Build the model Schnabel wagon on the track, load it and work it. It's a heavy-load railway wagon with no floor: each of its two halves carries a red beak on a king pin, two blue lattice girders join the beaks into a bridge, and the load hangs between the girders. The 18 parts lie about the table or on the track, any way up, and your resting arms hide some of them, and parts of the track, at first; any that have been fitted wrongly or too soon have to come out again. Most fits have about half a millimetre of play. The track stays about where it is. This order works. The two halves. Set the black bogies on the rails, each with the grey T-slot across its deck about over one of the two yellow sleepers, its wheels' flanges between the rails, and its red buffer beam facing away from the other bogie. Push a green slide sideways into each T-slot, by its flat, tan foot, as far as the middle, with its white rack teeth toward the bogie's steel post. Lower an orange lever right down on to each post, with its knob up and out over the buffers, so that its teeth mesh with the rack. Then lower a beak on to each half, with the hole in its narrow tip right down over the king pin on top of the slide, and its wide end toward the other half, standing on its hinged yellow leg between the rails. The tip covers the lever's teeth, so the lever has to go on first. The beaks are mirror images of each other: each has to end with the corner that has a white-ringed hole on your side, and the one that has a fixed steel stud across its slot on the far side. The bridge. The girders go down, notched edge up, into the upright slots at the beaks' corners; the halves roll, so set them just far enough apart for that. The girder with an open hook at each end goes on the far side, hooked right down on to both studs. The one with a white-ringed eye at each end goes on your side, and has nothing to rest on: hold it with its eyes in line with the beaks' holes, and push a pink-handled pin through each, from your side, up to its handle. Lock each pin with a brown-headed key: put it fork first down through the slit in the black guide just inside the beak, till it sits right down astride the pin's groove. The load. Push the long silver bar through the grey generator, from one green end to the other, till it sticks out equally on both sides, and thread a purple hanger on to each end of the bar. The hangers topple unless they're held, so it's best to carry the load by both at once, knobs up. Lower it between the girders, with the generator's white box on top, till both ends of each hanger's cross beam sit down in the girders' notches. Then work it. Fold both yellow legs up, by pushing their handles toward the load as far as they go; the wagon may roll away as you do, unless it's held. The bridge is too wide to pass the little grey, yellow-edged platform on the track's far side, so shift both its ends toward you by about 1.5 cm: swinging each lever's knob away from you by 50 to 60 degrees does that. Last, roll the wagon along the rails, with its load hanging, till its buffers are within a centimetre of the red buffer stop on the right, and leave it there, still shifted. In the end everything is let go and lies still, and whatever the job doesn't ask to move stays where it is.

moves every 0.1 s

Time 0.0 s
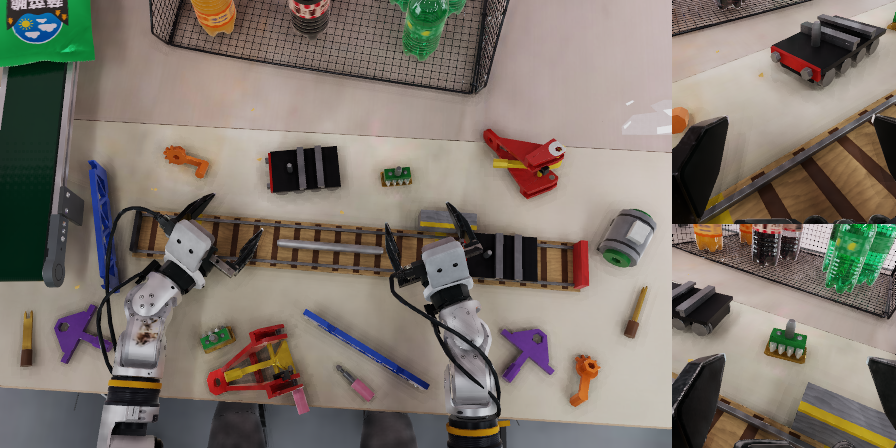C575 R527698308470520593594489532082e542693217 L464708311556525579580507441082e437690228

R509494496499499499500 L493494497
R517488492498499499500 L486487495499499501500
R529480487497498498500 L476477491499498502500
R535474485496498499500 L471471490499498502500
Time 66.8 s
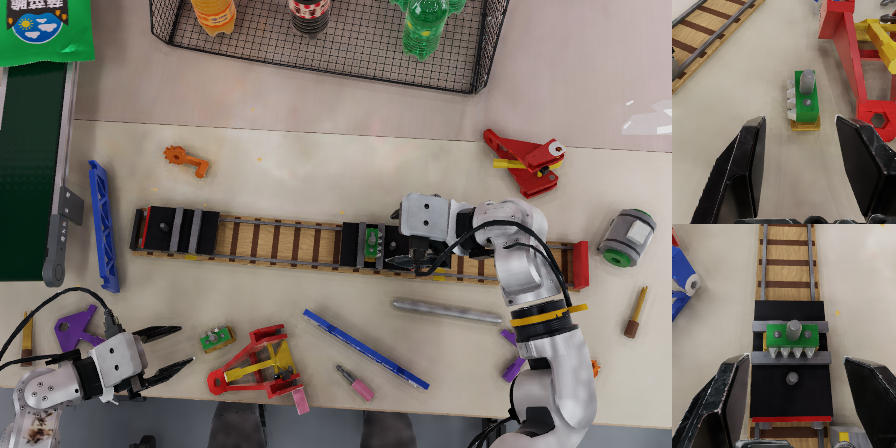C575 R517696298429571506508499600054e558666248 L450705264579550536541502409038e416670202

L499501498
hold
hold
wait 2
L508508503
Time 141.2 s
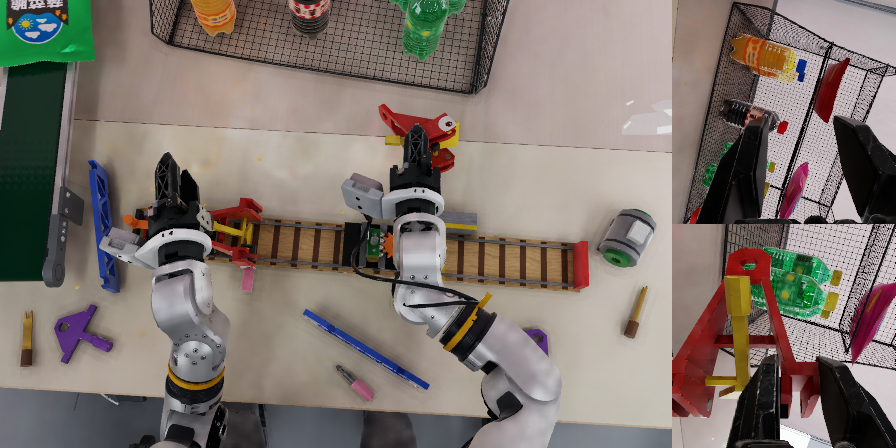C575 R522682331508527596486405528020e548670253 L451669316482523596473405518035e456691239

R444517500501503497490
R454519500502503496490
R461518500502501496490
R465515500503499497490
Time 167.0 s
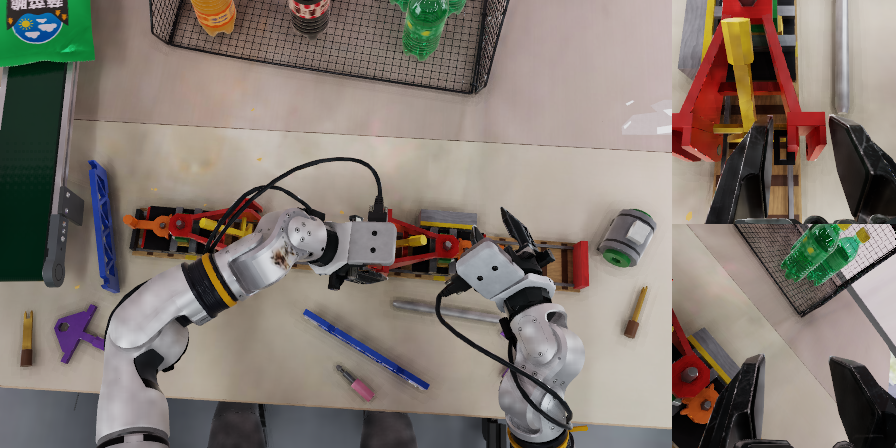C575 R546677301482543589567439543036e558683222 L517700290570572495492500400030e450662265

hold
hold
hold
L494493500
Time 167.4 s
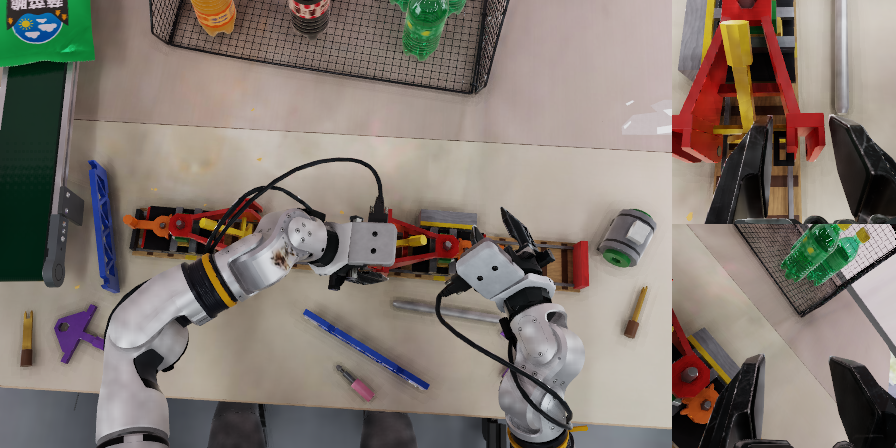C575 R546677301482543589567439543036e558683222 L517700290570572495492501400030e449662265

L487486500
L484479500
L487476498
L493483498
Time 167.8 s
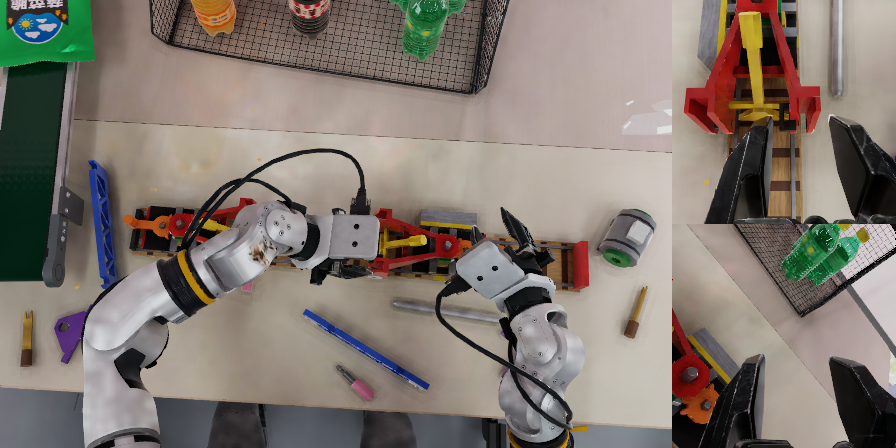C575 R546677301482543589567439543036e558683222 L511695291569572496492501400030e445659265

L498491498
L501496498
L501497500
L501497500
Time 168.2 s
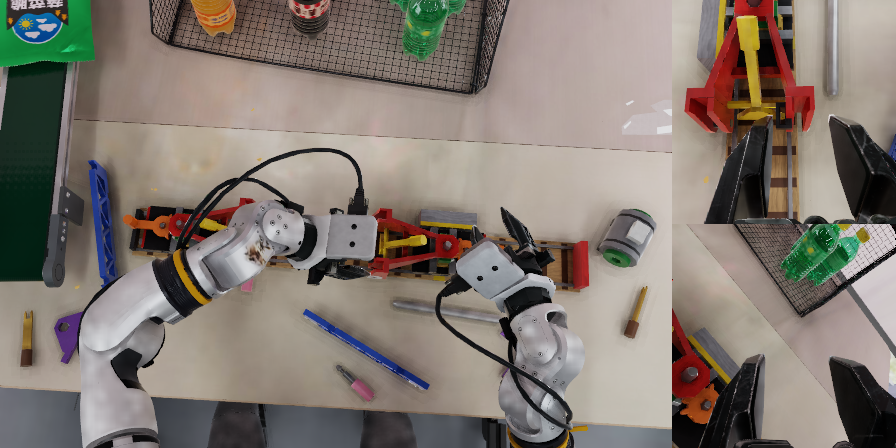C575 R546677301482543589567439543036e558683222 L511694290570572495492501400030e444658265

L501497500
L501498500
hold
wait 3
R502501499500503504493 L489498501503503504493
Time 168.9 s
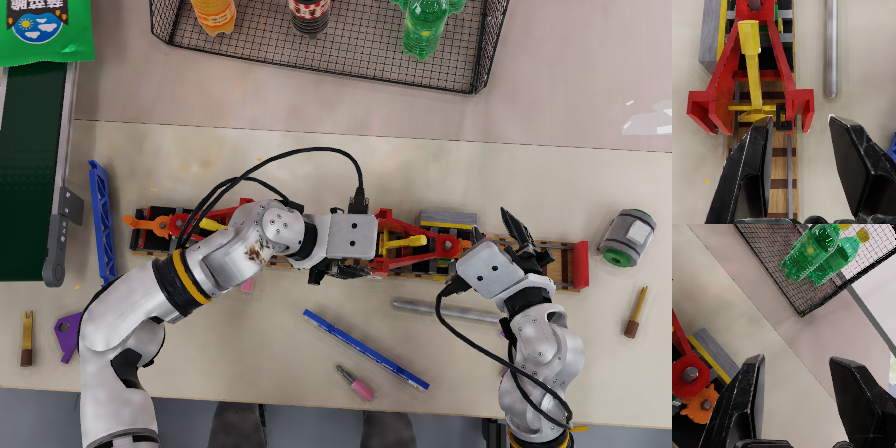C575 R546677301482543589567440542035e558683222 L511693290570571495491501400029e443657265

R504502498500506508493 L477496502506507508493
R508504495500510513500 L462495502511512513500
R510505493499513517500 L453495502514515516500
R513508488498516520500 L442493501517520519500
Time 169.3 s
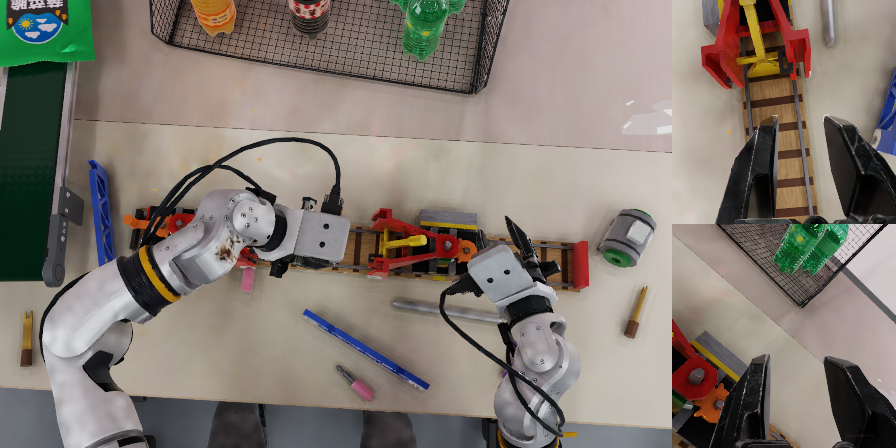C575 R548678299487540590581452534030e553687221 L497689292558581496478512403024e436651263

R515511485497518523500 L436492500518523521500
R515517482496519523500 L431493501519524523500
R514520482495520523500 L431495500520525524500
R511523486494518521500 L430498501520525525500
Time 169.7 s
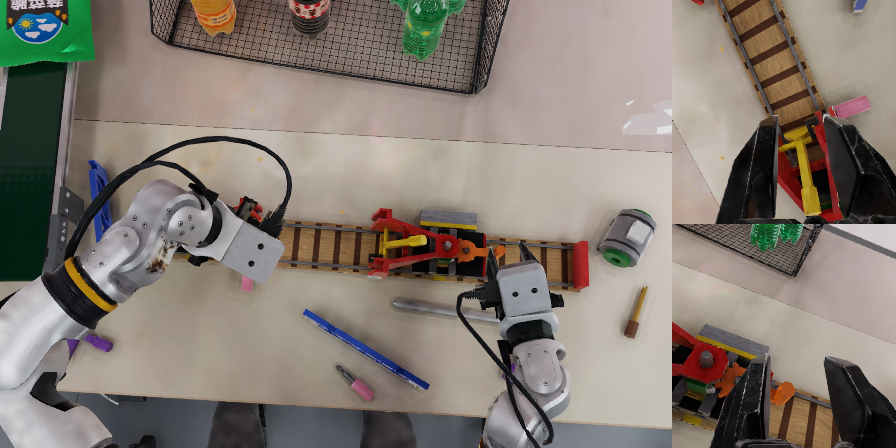C575 R552684294495541591596475516030e546691218 L475686294539592504453523415024e426643257

R509525489494516519500 L429499502520525525500
R507524494494513515500 L430503504519525525500
R504524496494510513500 L427506505519524524500
R502520499495507509500 L428512508519524524500e486492474
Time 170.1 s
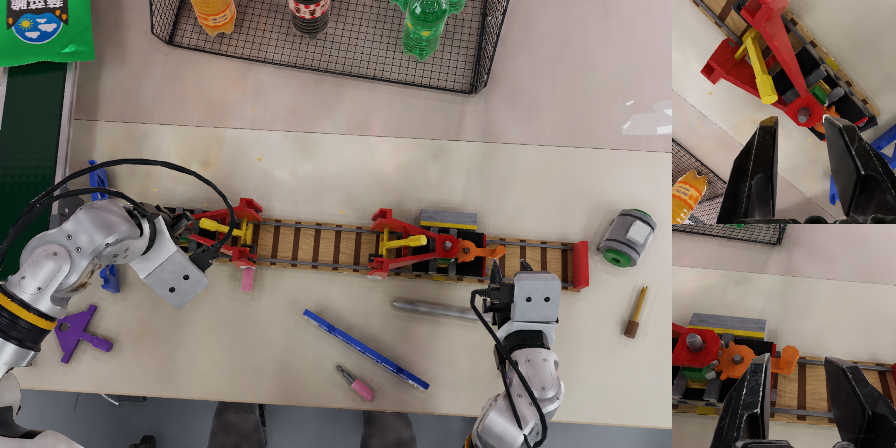C575 R555692291502547588600496500030e539694218 L451685296516597521424525440024e418640247

R499516501497505507500 L426516509519523524500
R497508502498502504500 L435521509515521522500
R497503502 L440524507512518519500
R497501501 L450522507510513516500
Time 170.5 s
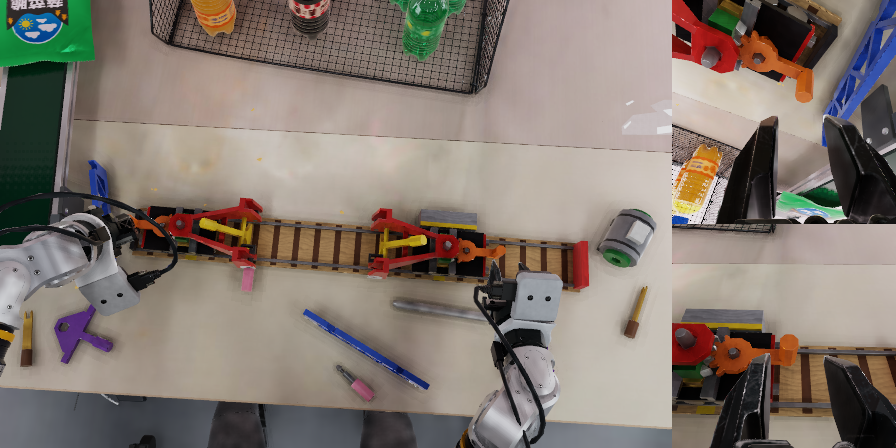C575 R556695291504549587600502495030e536694219 L428691301501591542406515470024e414638240

R497501501 L456519506508510514500
R496501501 L468515505506507510500
R496501501 L472512503504504508500
R496501501 L481508500502501505500
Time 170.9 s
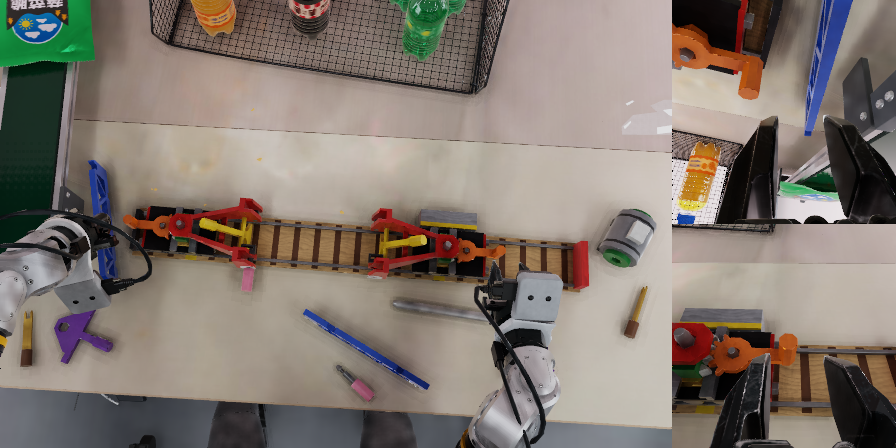C575 R556695291504549587600502495030e536694219 L419695304497587550402508480024e414640239

R497501501 L486506498500499504500
L490505496
L491505496
L492505496
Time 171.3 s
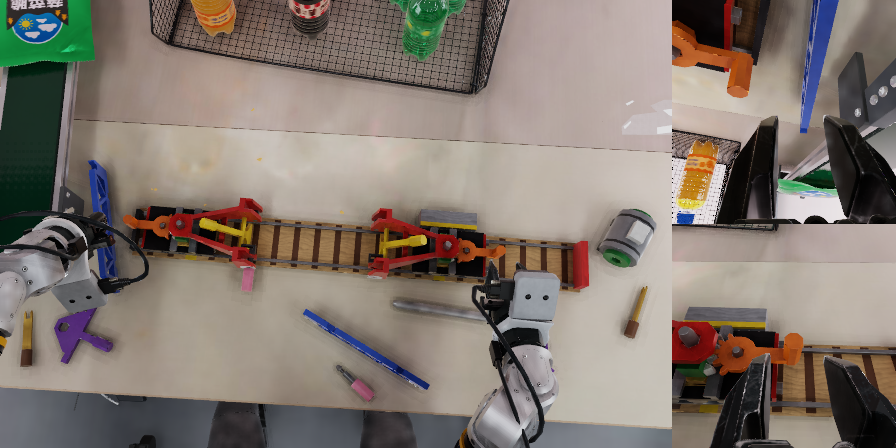C575 R555696291503550587600502496030e536694219 L418695304496586551402507481024e414640239

L492505495
L494504496
L496502498
hold
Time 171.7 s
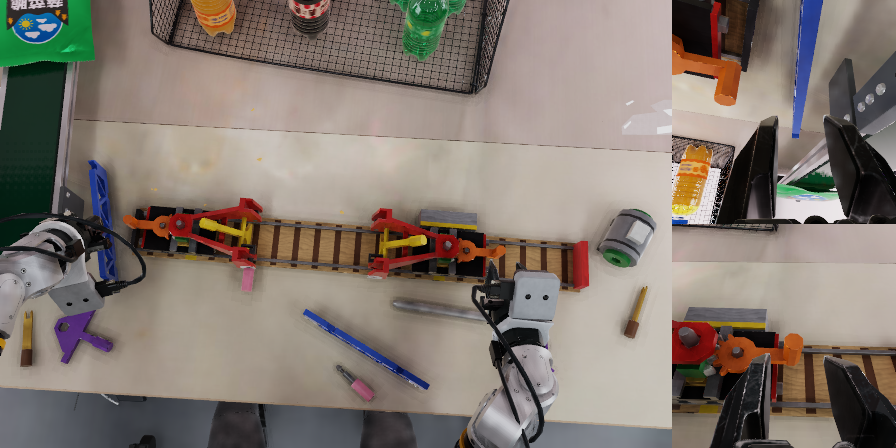C575 R555696291503550587600502495030e536694219 L417696303495587550402506479024e413640239

hold
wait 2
R500505505501502500500
R500509509
R500510511500503500500
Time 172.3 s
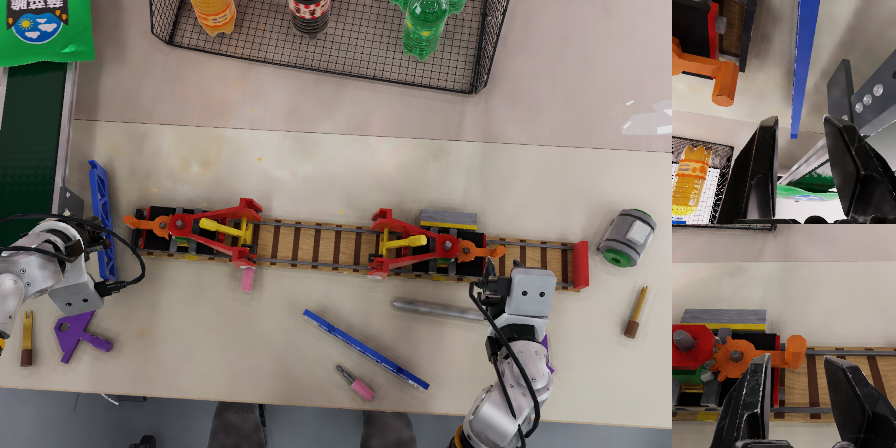C575 R555697292504549587600503494030e534695219 L417696303494587549402505479024e413640239

R501508510
R500506507500502500500
R500505506
R500504507
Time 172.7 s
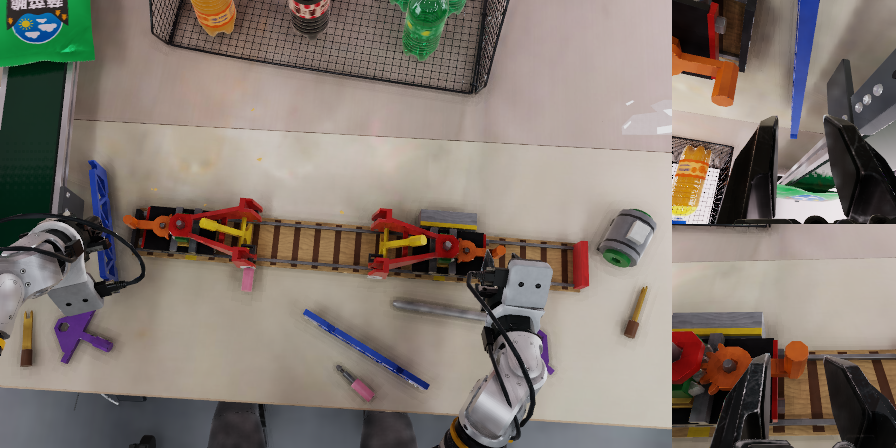C575 R555700295506549587600503491030e533695220 L416696303494587549402505479024e413640239

R500503506
R500503506
R500503506
R500502505
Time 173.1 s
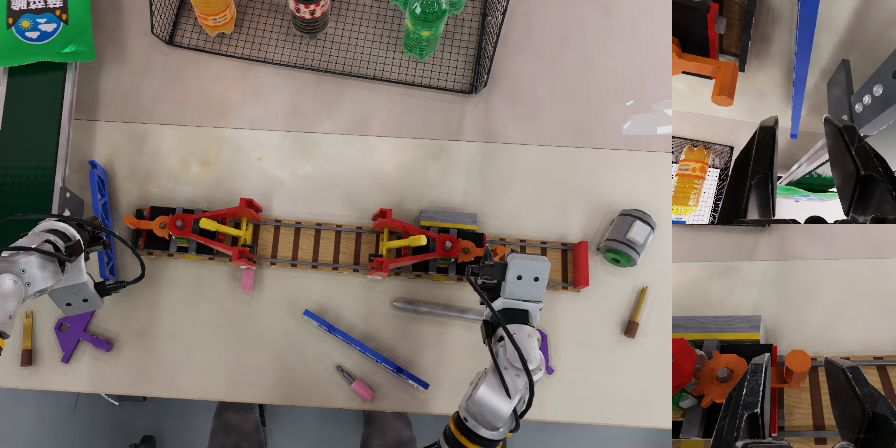C575 R555701297506549587600503491030e532695222 L416696303494587549402505479024e413640239

R500500503
hold
R499499501501500500471
R499499500500500500471
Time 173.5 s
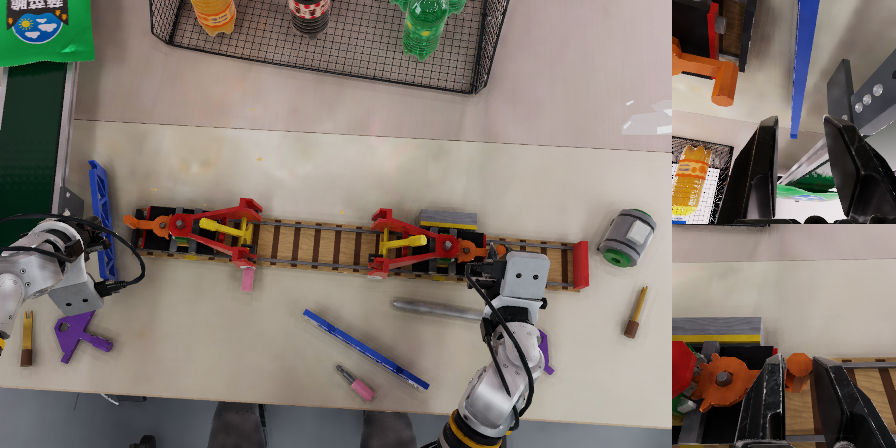C575 R555701298506549587600503491014e532695222 L416696303494587549402505479024e413640239

R499499500500500500485
R500499500500500500489
R500499500500500500489
R500499500500500500489
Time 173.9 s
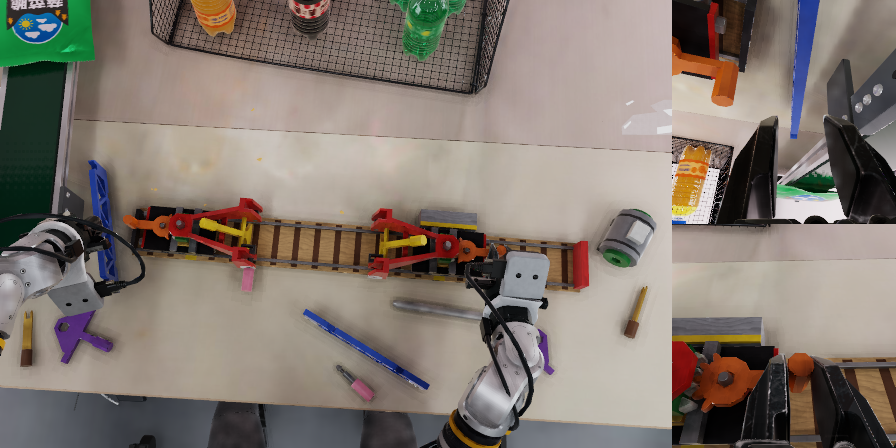C575 R555701298506549587600503491012e532695222 L416696303494587549402505479024e413640239

hold
hold
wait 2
R498500500
R495500500
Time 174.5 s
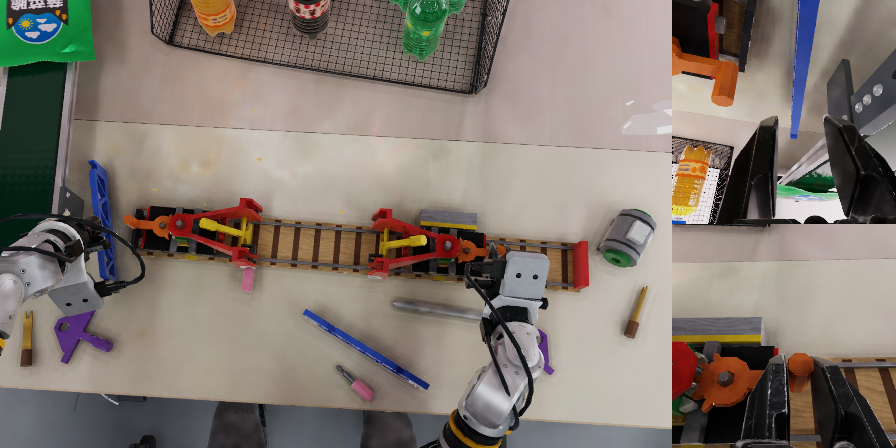C575 R555701298506549587600503491012e532695222 L416696303494587549402505479024e413640239

R496500500
R496500500
R497501501
R497501501
R497501501
R497501501
R497501501
R497501501
